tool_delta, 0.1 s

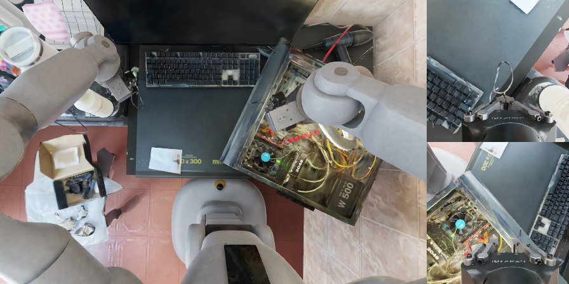R 167 688 111, -13 99 6, -40 -11 91, 23. L -266 862 220, -3 100 0, -82 -2 -57, 3. Camera 971, 2 100 5, 100 -2 0

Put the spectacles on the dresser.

R500500500500500500501 L488508496499499480497
